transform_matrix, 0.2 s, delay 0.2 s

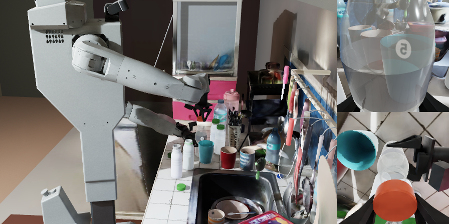R 553 133 222, 1 1 -100, -44 90 1, 44. L 555 129 70, 43 -90 -5, -90 -43 0, 59. Camera 120 -1744 960, 12 93 -34, 99 -13 0
right matrix: -0.900 -0.436 0.008 0.553 -0.436 0.900 0.011 0.133 -0.012 0.007 -1.000 0.222; gripper: 0.044
left matrix: 0.017 -0.904 0.426 0.555 -0.046 -0.427 -0.903 0.129 0.999 -0.005 -0.048 0.070; gripper: 0.059

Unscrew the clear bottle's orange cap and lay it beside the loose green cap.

right matrix: -0.941 -0.337 0.008 0.521 -0.337 0.941 0.014 0.070 -0.012 0.010 -1.000 0.221; gripper: 0.031
left matrix: 0.016 -0.907 0.420 0.554 -0.045 -0.421 -0.906 0.129 0.999 -0.005 -0.047 0.070; gripper: 0.088
